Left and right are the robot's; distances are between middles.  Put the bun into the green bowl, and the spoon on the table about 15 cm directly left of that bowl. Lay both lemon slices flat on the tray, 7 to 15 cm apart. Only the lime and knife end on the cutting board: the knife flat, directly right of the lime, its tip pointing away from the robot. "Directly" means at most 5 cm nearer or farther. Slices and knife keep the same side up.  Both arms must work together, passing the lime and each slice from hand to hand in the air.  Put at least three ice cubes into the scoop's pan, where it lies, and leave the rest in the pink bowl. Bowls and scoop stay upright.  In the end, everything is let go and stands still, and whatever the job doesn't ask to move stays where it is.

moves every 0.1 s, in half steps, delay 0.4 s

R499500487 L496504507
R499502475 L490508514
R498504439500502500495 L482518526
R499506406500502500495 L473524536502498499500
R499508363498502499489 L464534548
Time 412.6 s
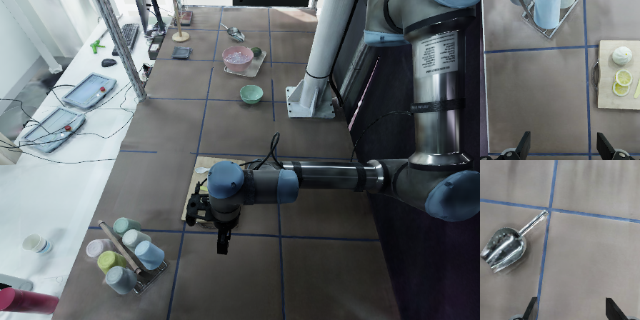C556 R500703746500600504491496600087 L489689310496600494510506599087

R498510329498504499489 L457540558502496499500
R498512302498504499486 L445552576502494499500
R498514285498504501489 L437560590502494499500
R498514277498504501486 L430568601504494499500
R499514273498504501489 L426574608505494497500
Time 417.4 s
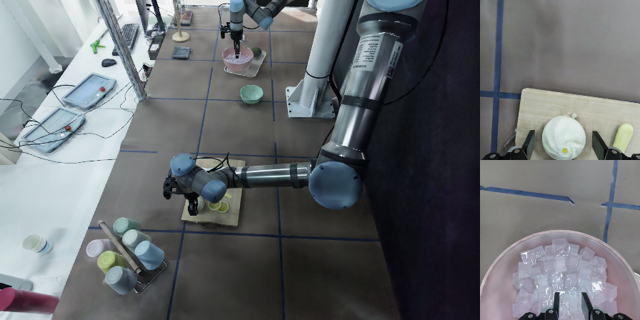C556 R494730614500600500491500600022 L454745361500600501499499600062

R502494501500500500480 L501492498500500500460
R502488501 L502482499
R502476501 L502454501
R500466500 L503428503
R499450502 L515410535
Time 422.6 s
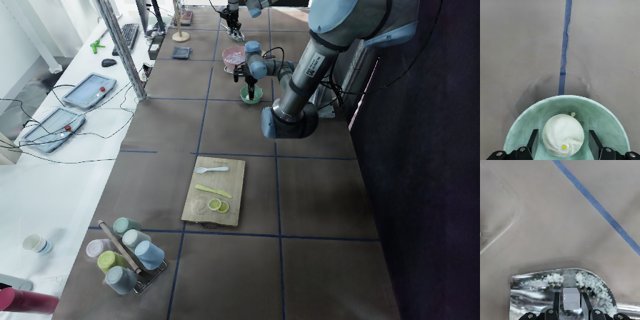C556 R487744706500600500429500570032 L516746533500600501499499600069

R502430469500506500500 L454420381500498500494
R504426449500508500500 L440444344500498500494
R506432421500512500500 L430466314500496500491
R508440398500514500500 L424480298
R509450380500516500500 L422488289500496500493
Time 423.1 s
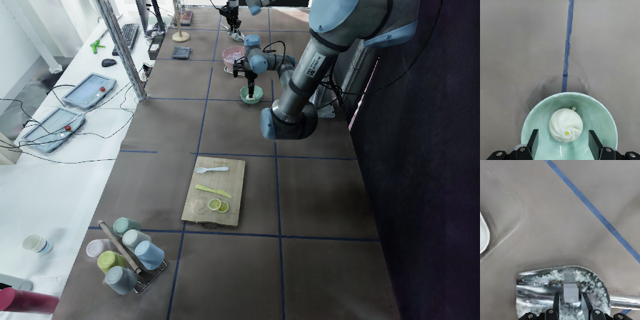C556 R487736705500600500430499571032 L513734526500600501498499600069

R511458366500518500500 L421490287500496500494
R511462358500518500500 L419492284500496500493
R511464351500520500500 L419492284500496500493
R509464349500520500500 L418492282500496500493
R510466347500520500500 L418492282500496500493
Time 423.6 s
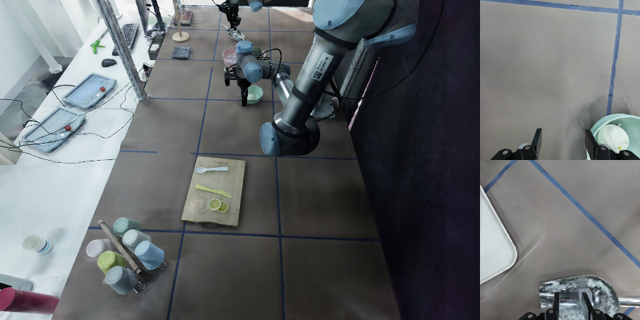C556 R488728691500600500434499575032 L503731500500600501497499600060

R510466347500520500500 L418494282499496502493
R510468347500520500500 L420494282499498502493
R510468347500520500500 L420494282502498501492
R510470347500520500500 L420494282502498501493
R510474347500520500500 L421496280500496500492
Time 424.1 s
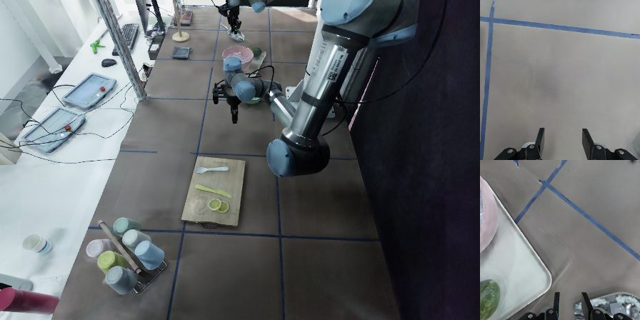C556 R489722667500600500443499582032 L489730464500600500495500600051

R511478349500520500500 L421494280500496500493
R510484360500520500500 L423500287500496500494
R510490370500518500500 L424504292500496500494
R509494388500516500500 L437530331500496500495
R507496402500514500500 L452556366
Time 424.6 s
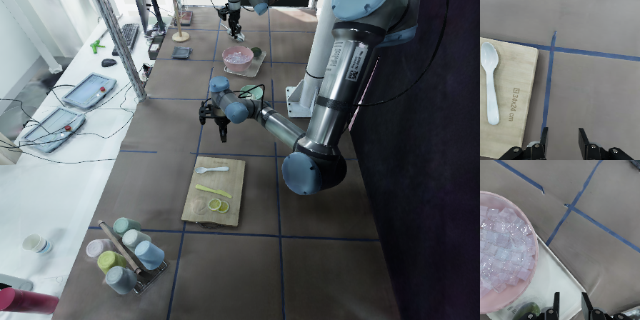C556 R490718644500600500452499588032 L477729432500600501494499600042

R505498423500510500500 L471562413
R503498438500508500500 L482560445
R503500459 L492542471
R501500475 L496526484
R502500486 L498514493
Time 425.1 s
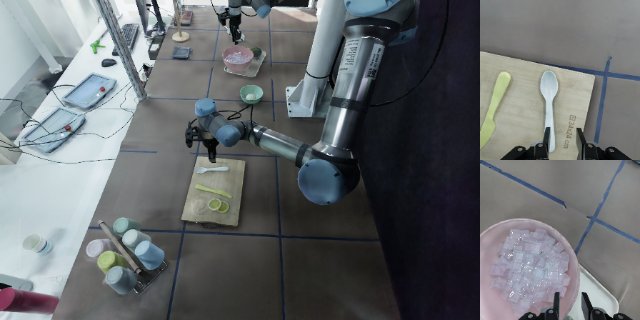C556 R492717628500600500459499591032 L468734410500600501492499600036

R500500494 L499508498
hold
hold
hold
hold
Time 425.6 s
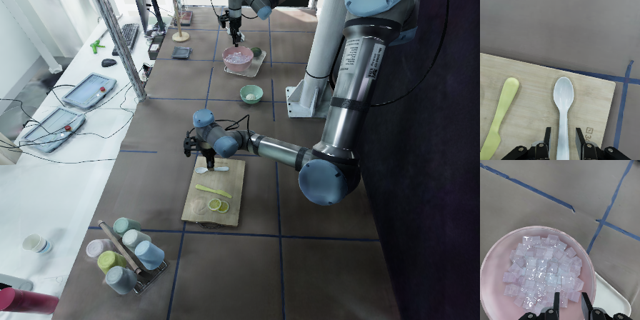C556 R492717623499600500461499592032 L467739406500600501492499600036

hold
R500508500500498500500 L502502501
R500516500500496500500 L502504501
R500536500500492500500 L504512501500502500500
R500554500501490498500 L506518502500504500500
R499570502501490498500 L508526502
R501578502501490498500 L508532502500506500500
R499570502500492500500 L506530502
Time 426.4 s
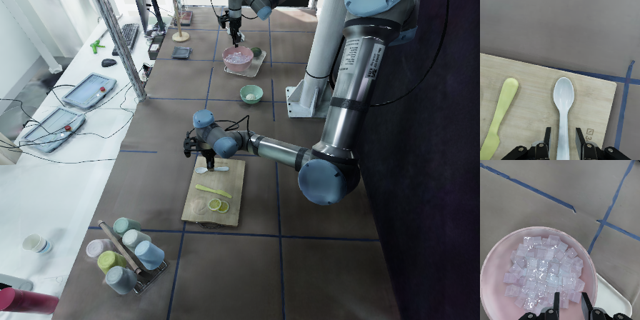C556 R492718623499600500460499592032 L467740406500600501492499600036

R499560502500494500500 L504528501
R499544502 L502520501
R501532502 L502516501
R501520502500498500468 L500510500500502500464
R501512502500500500468 L500506500500500500464
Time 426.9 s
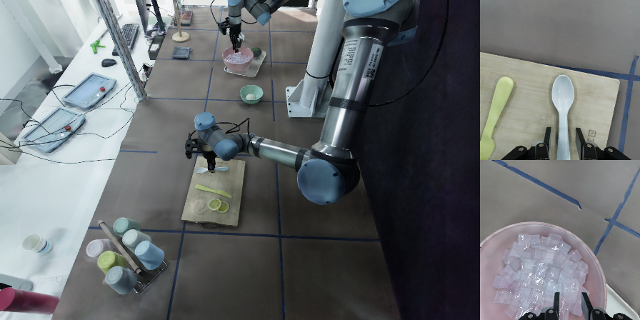C556 R492728623500600501456500590032 L468743407500600501494499600036

R501506502500500500468 L500502500500500500464
hold
R499502502500500500476 L500500500500500500477
R499502502500500500480 L500500500500500500485
R499502502500500500480 L500500500500500500485
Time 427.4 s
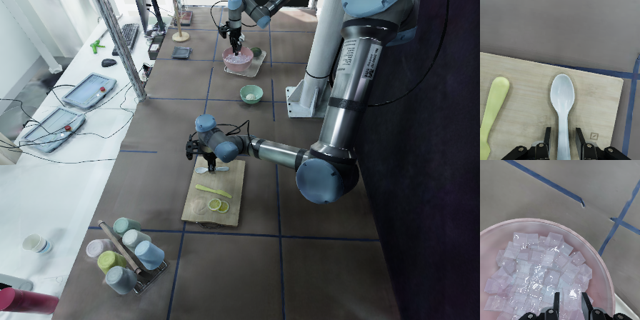C556 R492731623500600500455500589024 L468745407500600501495499600023

R500502500500500500480 L500500500500500500485
hold
R502492501 L500490500
R502484501 L500482500
R502460501 L507458512
R500436500 L513436527
R498402514500498500490 L536442564500502500490
R497378526500496500490 L556452603
R498392574500490500490 L575472640500504500490
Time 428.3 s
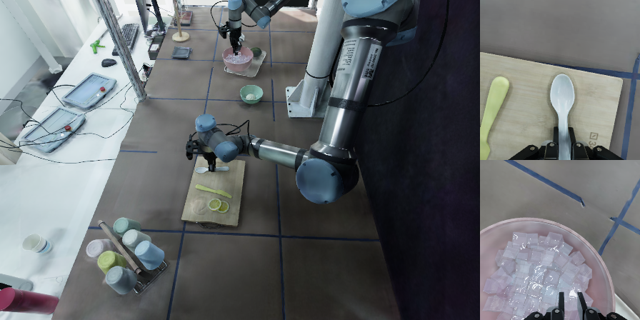C556 R492731623500600501455499589020 L469744407500600501495499600015

R498414618498486499490 L591488665500506500490
R498452663498482499490 L599496681500506500490
R500482693498478499490 L602502693500508500490
R499508712500476500490 L605504696500506500490
R500526720500474500490 L604506698500506500490
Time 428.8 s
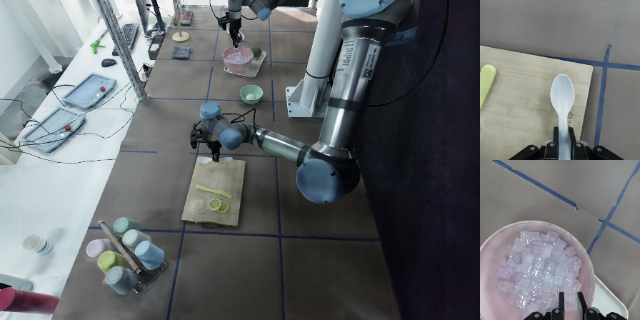C556 R492716631500600501452499588020 L477738423500600501496499600015

R499538726500474500490 L606506698500506500490
R500542729500474500490 L606506698500506500490
R501546727499474502490 L606506698500506500490
R501546725499474502490 L606506698502506501490
R501560702498478501490 L604506693502506501490
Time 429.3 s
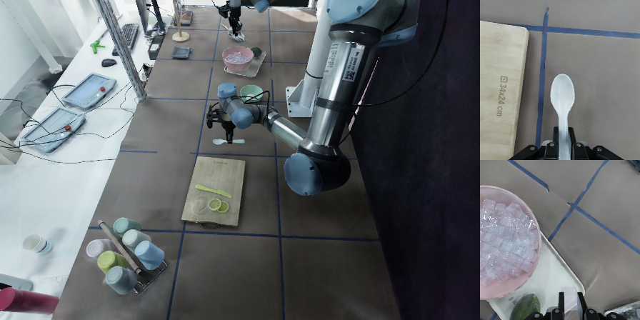C556 R491717658500600501443500582020 L491738449500600500499500600015

R501576681498480499490 L602508691502506501490
R501592631498486499490 L588524666
R500602587500490500490 L576542642500504500490
R500596550500494500490 L553552598
R499584525 L535558562
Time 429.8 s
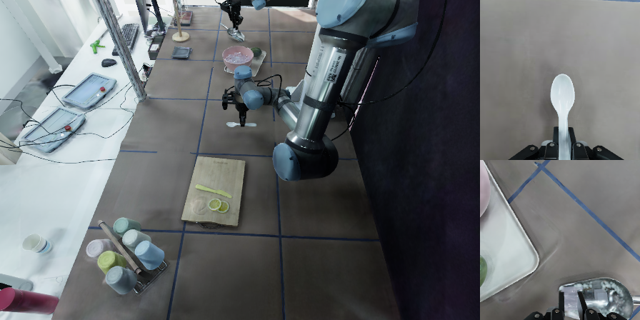C556 R491726693500600500432500573020 L508740482500600501503499600015

R499562510 L519548535
R499544504 L510536517
R499526502500498500514 L504522507500502500518
R498514499500498500512 L501512502500502500518
R498506499500500500512 L501506502500500500518
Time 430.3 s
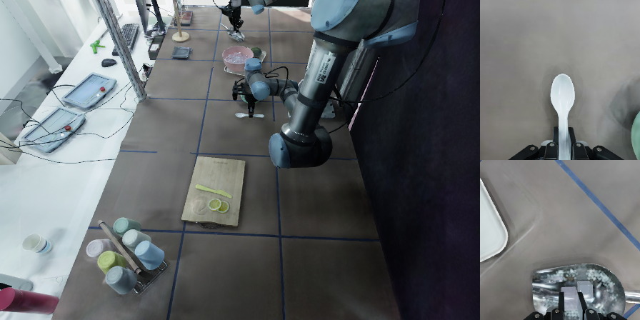C556 R491739702500600500430500571020 L515746496500600501504499600015

R499502498500500500512 L500504500500500500518
R499500498500500500511 L500502500500500500512
hold
hold
hold
